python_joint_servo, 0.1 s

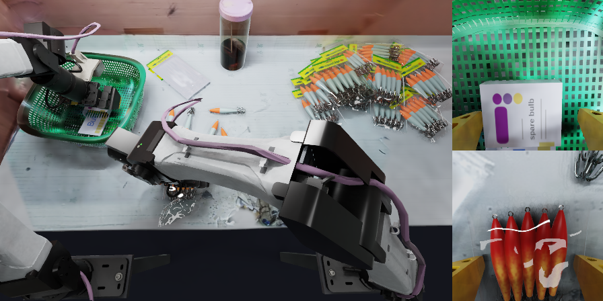R joints 65 135 106 -57 11 68, 223 103 19, 21 -1 -98, -5 -100 0, 83. L joints 9 120 81 -34 6 16, 446 361 29, 31 -6 -95, -15 -99 1, 88. Camera 53 0 550, 41 -1 -91, -2 -100 0
right.servo_j([1.143, 2.356, 1.854, -0.995, 0.193, 1.186])
right.gripper.move(0.083)
left.servo_j([0.151, 2.087, 1.415, -0.602, 0.101, 0.285])
left.gripper.move(0.088)

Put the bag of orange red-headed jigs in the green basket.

left.servo_j([0.130, 1.983, 1.444, -0.711, 0.089, 0.259])
left.gripper.move(0.083)
